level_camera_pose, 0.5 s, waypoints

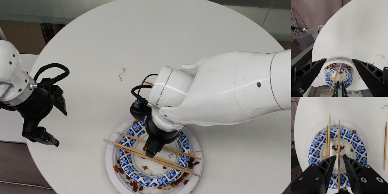R 23 729 332, -15 99 7, 41 0 91, 16. L -210 691 356, 31 95 -5, 14 0 99, 71. Camera 827, 0 84 54, 100 0 0
R506682333485599507541500591016 L447673339531595495514500599071

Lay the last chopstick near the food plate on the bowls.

R513662345462591516539500592022 L447673339531595495514500599072
